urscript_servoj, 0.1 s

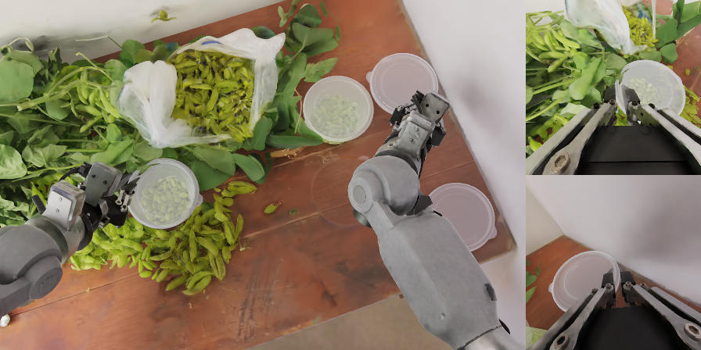R joints -45 70 -1 77 53 -11 56, 620 -299 39, 71 -41 -57, -50 -87 0, 13. L joints 15 -22 58 -106 -69 10 -14, 471 214 76, 61 -35 -71, -50 -87 0, 13. Camera 103 6 1284, 29 -1 -96, -2 -100 0
servoj([-0.7824, 1.2196, -0.0178, 1.3510, 0.9266, -0.1962, 0.9826]) # right
rq_move(218) # right
servoj([0.2619, -0.3913, 1.0184, -1.8571, -1.1981, 0.1813, -0.2501]) # left
rq_move(217) # left

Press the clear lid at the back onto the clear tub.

servoj([-0.7893, 1.1998, 0.0005, 1.4422, 0.9462, -0.2521, 1.0346]) # right
rq_move(246) # right
servoj([0.2574, -0.3868, 1.0177, -1.8635, -1.2044, 0.1937, -0.2503]) # left
rq_move(174) # left
